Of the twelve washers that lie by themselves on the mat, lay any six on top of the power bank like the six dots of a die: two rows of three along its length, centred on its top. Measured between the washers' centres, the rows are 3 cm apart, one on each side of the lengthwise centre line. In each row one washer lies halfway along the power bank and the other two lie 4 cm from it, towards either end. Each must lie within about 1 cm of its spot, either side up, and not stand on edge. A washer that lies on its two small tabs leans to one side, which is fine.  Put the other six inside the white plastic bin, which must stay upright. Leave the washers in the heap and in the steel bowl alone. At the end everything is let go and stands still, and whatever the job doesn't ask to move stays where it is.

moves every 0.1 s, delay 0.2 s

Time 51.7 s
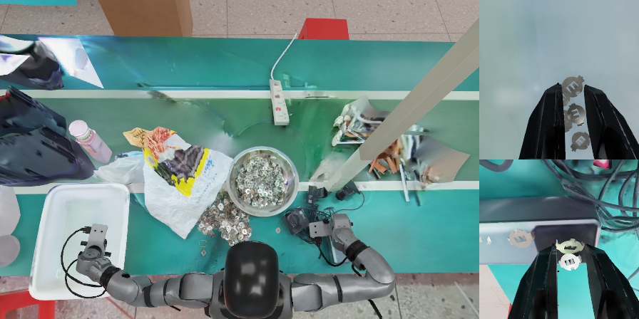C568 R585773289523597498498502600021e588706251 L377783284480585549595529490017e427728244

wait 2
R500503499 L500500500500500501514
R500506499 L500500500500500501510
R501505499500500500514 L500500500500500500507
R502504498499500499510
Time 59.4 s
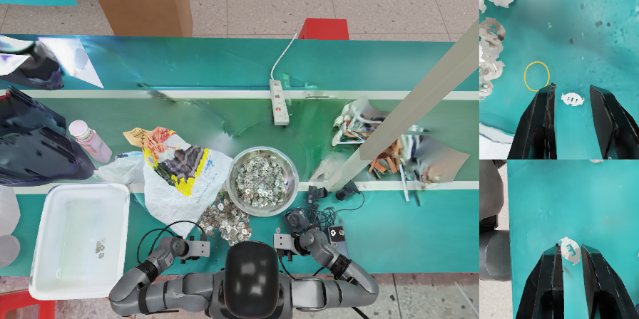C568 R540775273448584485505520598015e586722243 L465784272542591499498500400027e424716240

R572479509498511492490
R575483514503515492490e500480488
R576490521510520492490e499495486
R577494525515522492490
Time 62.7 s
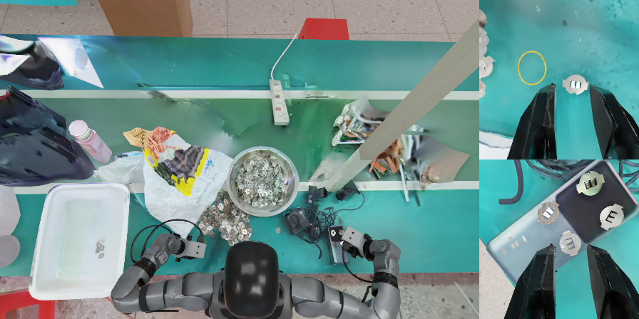C568 R592771279465592516550504586027e588711232 L461788272543590492483500401027e425718241

R439491480479467505500 L500502499500501500474
R423499478484464506500 L500502500500500500481
R419503479490465506500 L500502500500500500481
R421513487497470504500 L500501499500500500481
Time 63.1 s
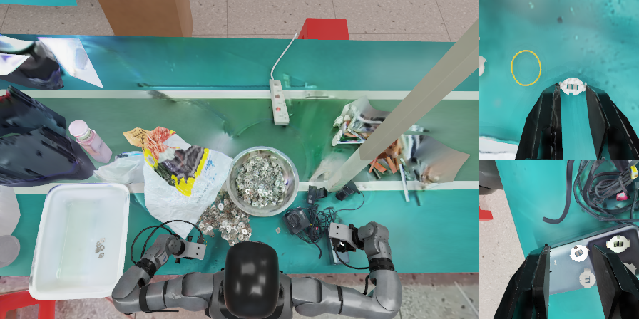C568 R573765278462591486513521597032e589708240 L461789271543590492482499402020e425719241

R425520499504475502500 L499501499
R440531517509486496500 L499501499
R454538532512496490500
R473539536512504485500
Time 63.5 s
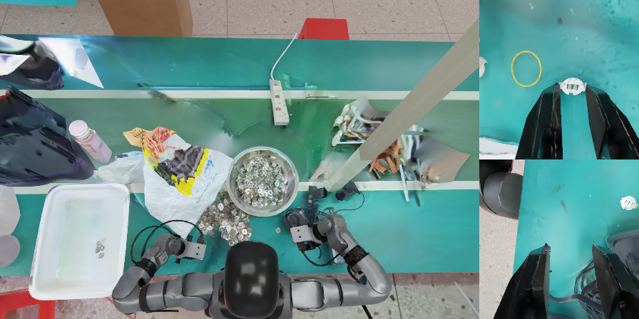C568 R545769280463590479481515597032e586717250 L461789271543590491481499402020e425719241

R486536533510508482500
R498527520506508485500
R501517510504505489500
R502508503502502494500
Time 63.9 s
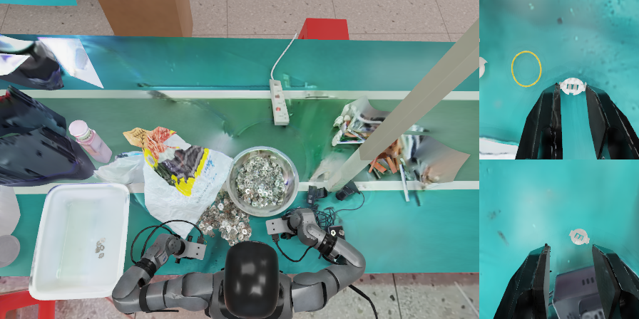C568 R537780293478597493488504599032e579729262 L461789271543590491481500402020e425719241

R497502502
R496500501
R495499501
R495499502
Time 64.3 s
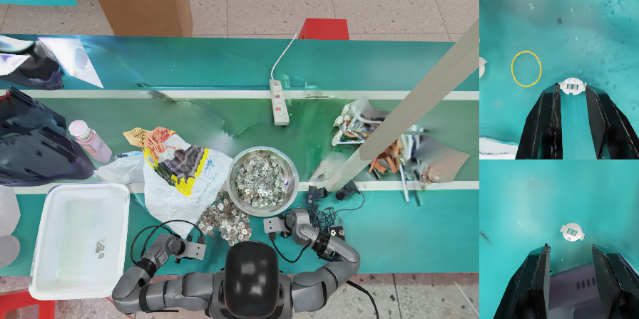C568 R538783293484598494492504600032e577730264 L461789271543590491481500402020e425719241

R495499502
R496499501
R497499500
R498499500
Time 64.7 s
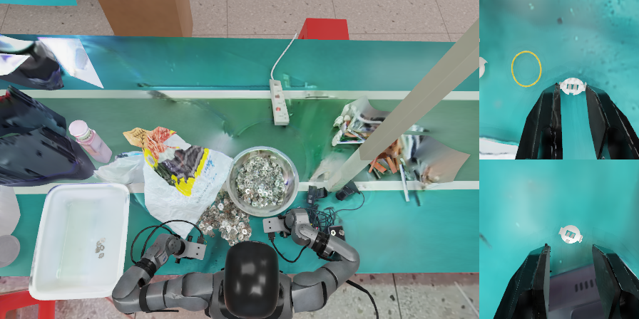C568 R538783293483598495491504600032e577730264 L461789271543590491481500402020e425719241

hold
hold
hold
R500506500 L499495499
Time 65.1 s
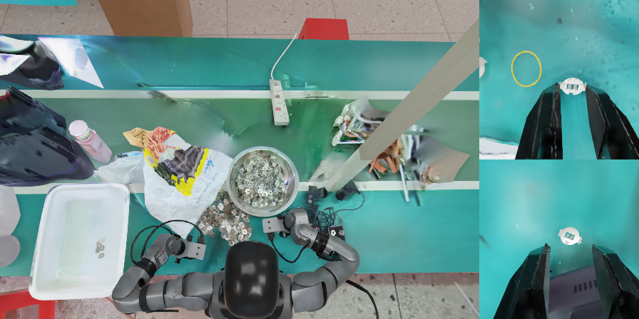C568 R537782293483598495490503599032e576731264 L461789271543590491481500402020e425718241

R501511501 L499489499
R502515500 L489479507497492501490
R503516499500501500500 L482471517496485501490
R502513499 L462466528497478501490
R502510499 L446463537499475501490
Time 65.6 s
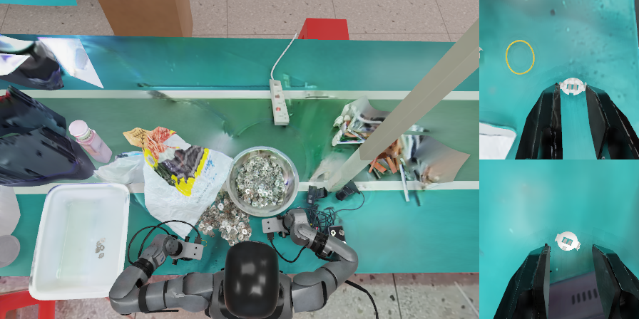C568 R537787294482598496490502599032e576732264 L455783271541591489492492401020e424713240

R502506499499500500468 L435458541505473500490
R502504498499500500468 L432455539508474500490
R502503497498501500481 L428455530511473502490
R502503497498501500481 L427455526514472503490
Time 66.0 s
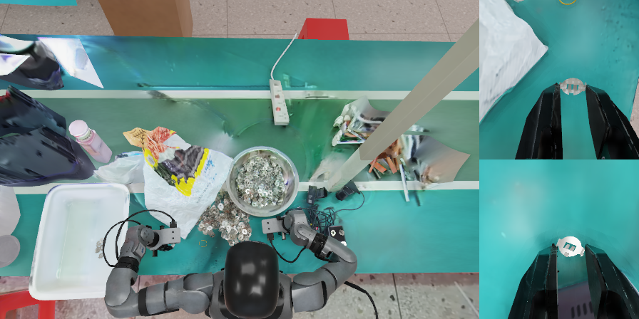C568 R537788294482598497490501599021e576733263 L436773280540591500520491402020e424710239

R502503497498501500481 L424460520518469505490
R502503497 L421464516520466507490
R502503497 L418482512521461509490
R502503497 L415497510521457512490
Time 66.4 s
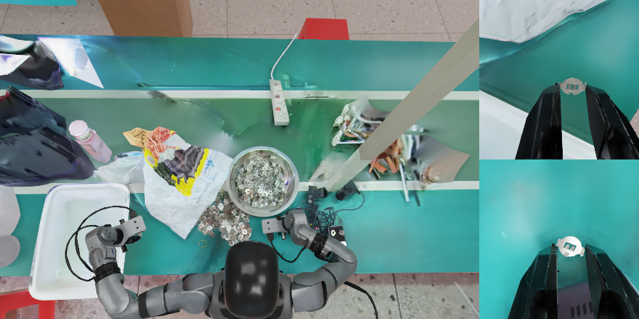C568 R537788294482598497489501599021e576733263 L410761287529591529554509416020e424712237

R502503497 L423524506518455512490
R502503497 L432545501514455511490
R502503497 L452554497508464509490
R502503497 L467554494503472508490
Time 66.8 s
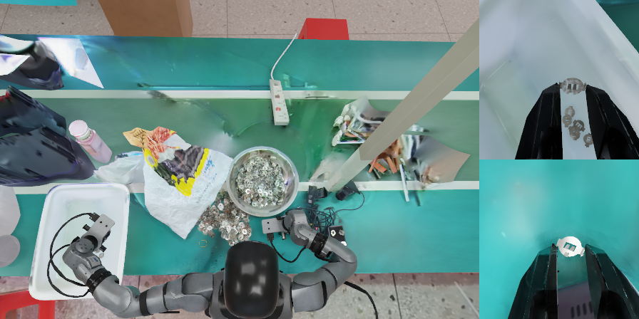C568 R537788294482598497489501599021e576733263 L383766292494581558585535461020e425719240

R502503497 L481539493500483506490
R502504497 L489525494499489504490
R502504497 L493510495499495503490
R502503497 L496502499
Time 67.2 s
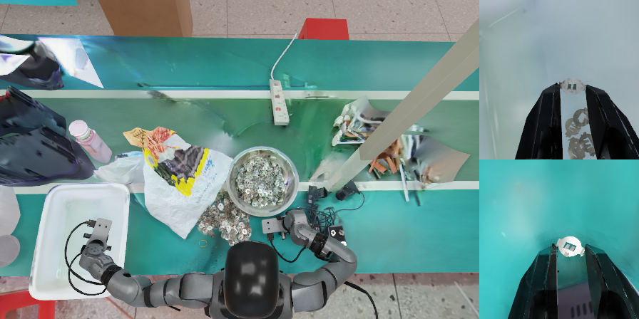C568 R537788294482598497489501599021e576733263 L376782291474578557590541485020e427728244

R502503497 L496498500
R502503497 L497497502
R502503497 L498496502
R502503497 L498497501
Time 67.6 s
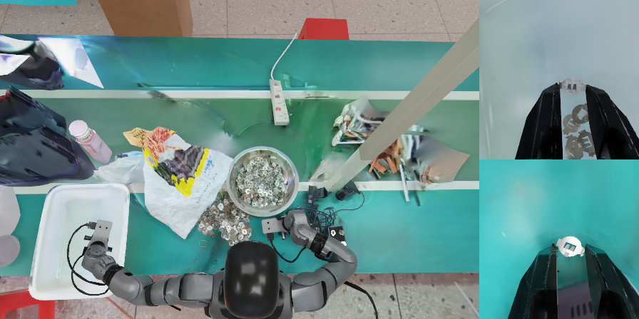C568 R537788294482598497489501599021e576733263 L375784290472578556590541487020e428729245

R502504497 L499497502
R502503497 L499497502
R502503497 L499498501
R502503497
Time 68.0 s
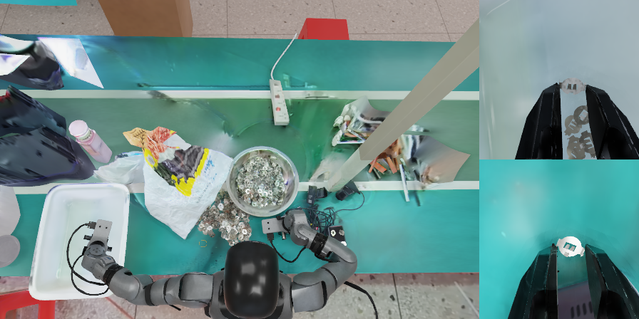C568 R537788294482598497489501599021e576733263 L375783291472578556590542487020e428729245

R502503497
R502503497
R502504497
R502496497 L500500500500500500514
R502489497 L500500500500500500510
R501480488499501504490 L500498500500500500507
R500475480500500509490 L500497499
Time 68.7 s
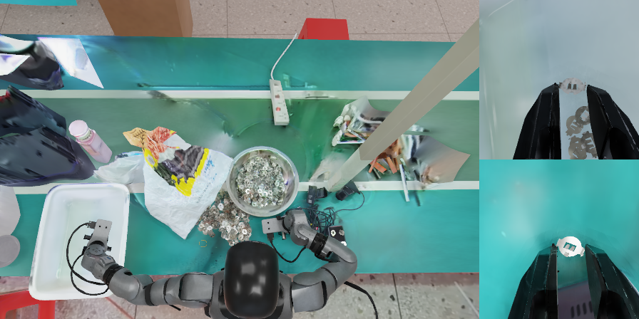C568 R538786294482598497490501599021e578731261 L375783291472578556590542487030e427729245

R509468463497502510490 L501490500499500497500
R517462454495504509490 L502483502500500494500
R535462460492509503490 L505475501500500489500
R547466471490512497490 L508474498500499485500
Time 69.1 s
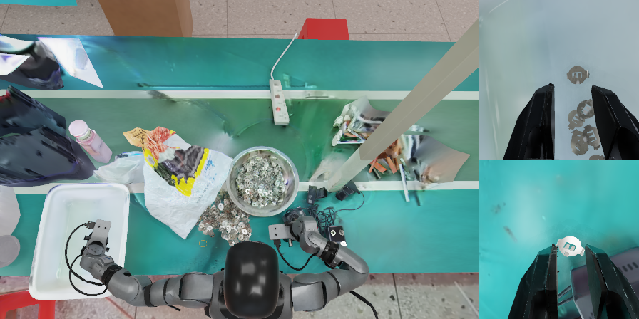C568 R543777282475597494494505600021e583725253 L375780290473580554590540486030e427727244

R561474485490516493490 L510469498500498482540
R569481493491519491490 L512466497500497480540
R575489499496522491490 L511467495500496482536
R577494501501523491490 L510470496501496485517
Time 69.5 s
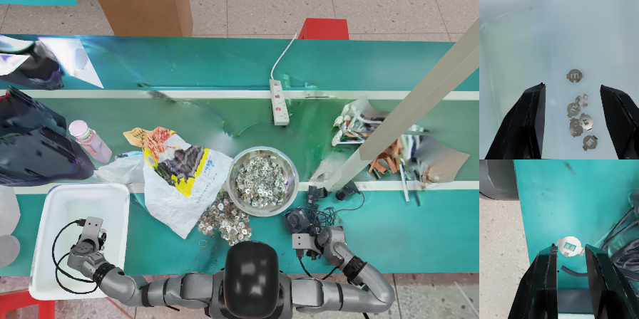C568 R565769272482597483514519597021e589711239 L377769289488584552596523486063e425720245

R568502499509521493490 L508476498502496489506
R558508496515518493490 L506480500503497492500
R539511496514512494490 L505489500502498494500
R524510500511507495490 L504494503503499496500
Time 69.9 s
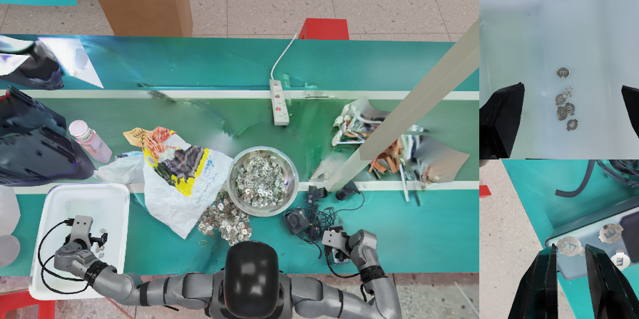C568 R587771270486599493541513590021e588708230 L379760287496586551599510491079e424715246

R512506500506503497490 L502498501502499497500
R507503497501502498490 L501499501
R505501496
R504500496
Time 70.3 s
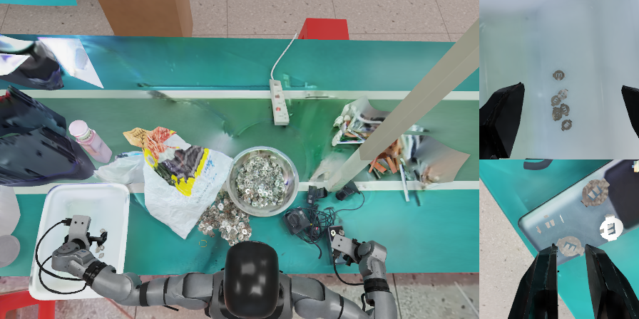C568 R592773270489599504545502589021e586711225 L380758288498584554599507492079e424714246

R504500496
R505500496
R504500497
R502500498
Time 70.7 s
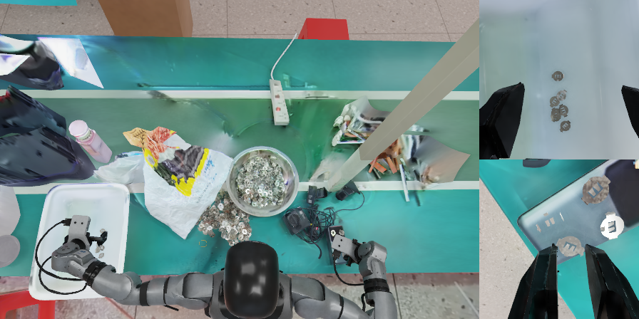C568 R592773270490599504545502589021e586711225 L380759288499584554599507492079e424714246

hold
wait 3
R501503500
R501505499
R500505497500500501514
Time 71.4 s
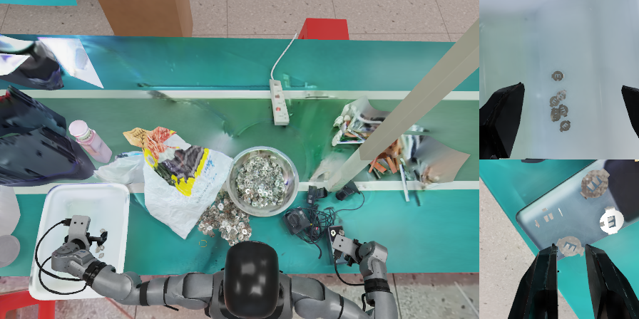C568 R593773270490599504546501589021e586711225 L380759288499584554599506492079e424714246

R499503499500500501510
R500502499500500501507
hold
hold
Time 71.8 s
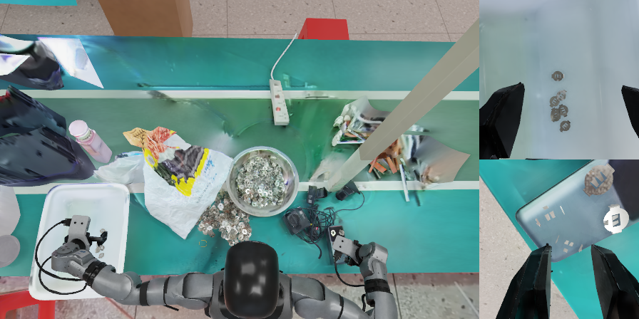C568 R594774269490599503546502589030e586711224 L380758288499584554599506492079e424714246

hold
R499496500
R499490500
R500482504503503503500
R501477509505505507500
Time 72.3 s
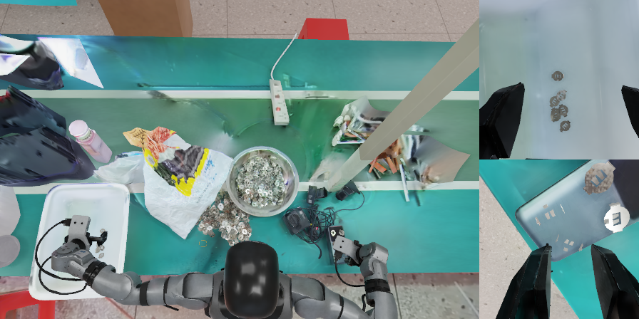C568 R594773270490599504546501589030e586711224 L380758288499584554599506492079e424714246

R501473516512510515540
R503471518517514520540
R503476517516512517536
R503482513511507512517
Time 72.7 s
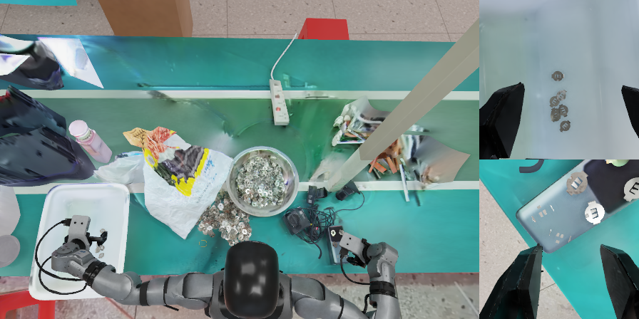C568 R595765273475595518557499582069e586711223 L380758288499584554599506492079e424714246

R501491507506503506506e501495501
R500495503503502503500e501494501
R499497503
R499498503
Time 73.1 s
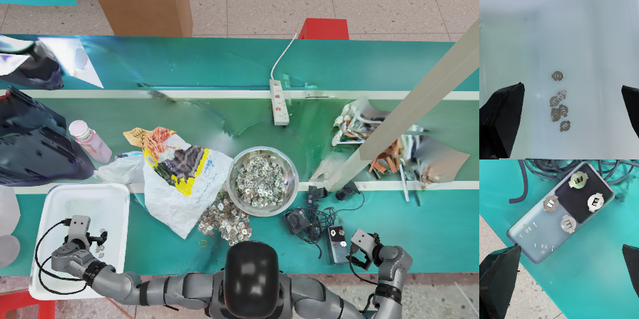C568 R596761276469592526561498579080e585713223 L380758288499584554599506492079e424714246

R499498501
hold
R500498501
hold
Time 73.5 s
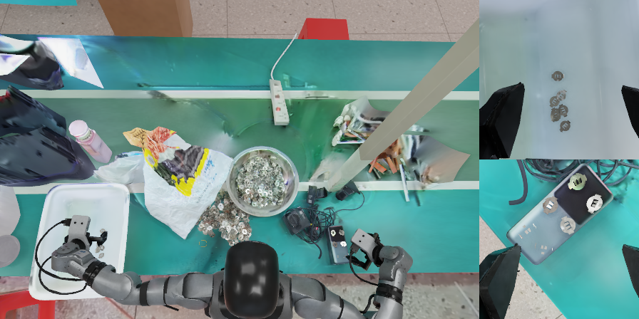C568 R596761276469591527562498579080e585712223 L380758288499584554599506492079e424714246

hold
hold
hold
hold
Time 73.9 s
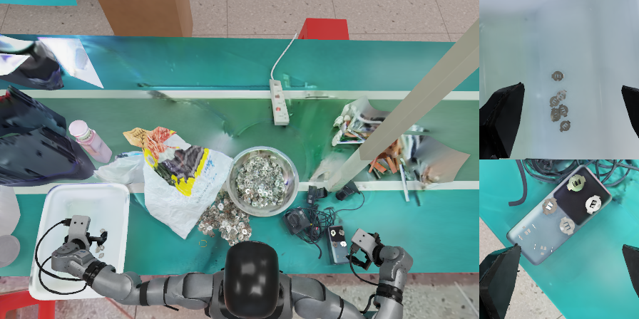C568 R596761276469591527562498579080e585712223 L380758288499584554599506492079e424714246

hold
hold
hold
hold
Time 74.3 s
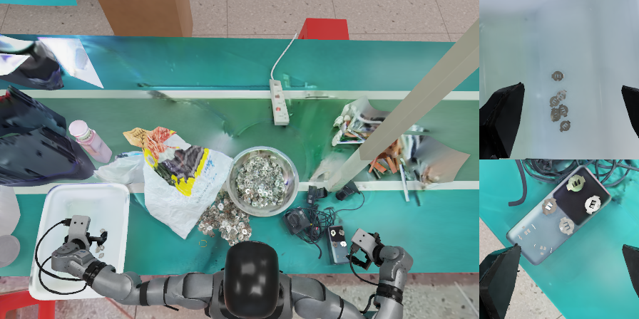C568 R596761276469591527562498579080e585712223 L380758288499584554599506492079e424714246

hold
hold
hold
hold
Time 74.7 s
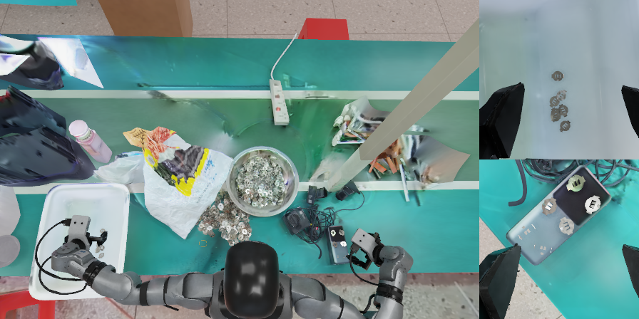C568 R596761276469591527562498579080e585712223 L380758288499584554599506492079e424714246

hold
hold
hold
hold
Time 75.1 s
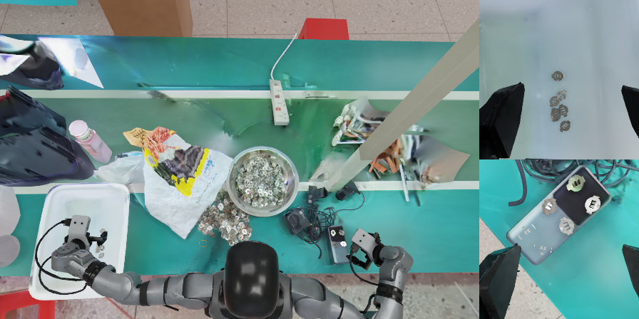C568 R596761276469591527562498579080e585712223 L380758288499584554599506492079e424714246

done
